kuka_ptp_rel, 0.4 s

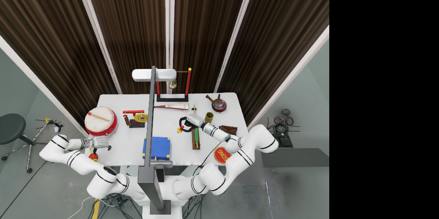R joints 49 -44 1 -113 -95 52 39, 339 -114 302, -33 80 -50, 86 47 19, 16, tips -8 97 112, -26 113 143, -23 74 84, -38 78 71, -54 82 61. L joints -37 -57 13 -65 143 59 -31, 260 412 100, -32 16 -93, 47 -83 -30, 75, tips -3 82 132, 10 143 151, 15 79 82, 32 81 74, 49 84 68. Camera -158 -37 1309, 53 2 -85, 1 -100 -2

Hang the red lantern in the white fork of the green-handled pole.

R: GRIP(0.0)
L: PTP_REL {A1 -2.64, A2 -4.31, A3 4.17, A4 11.79, A5 3.34, A6 2.52, A7 -7.69}
L: GRIP(83.5)
